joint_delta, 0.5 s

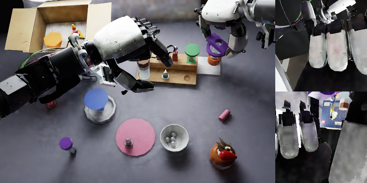R joints -13 -78 105 -118 34 44, 584 -157 120, -30 38 -87, -78 -62 0, 59, tips 38 113 70, 42 30 76, 22 73 5, 37 71 -9, 48 71 -25. L joints 24 -69 78 40 -43 6, 457 -6 191, -54 -77 -35, 62 -64 45, 44, tips 44 -107 72, 44 -37 75, 22 -72 11, 34 -72 -3, 47 -70 -18. Camera 136 -7 712, 47 7 -88, 1 -100 -8

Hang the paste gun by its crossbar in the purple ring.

R485497501519492482517t499505500i499496501l500500500 L435555373690686515493t500503499i500499500r500500500
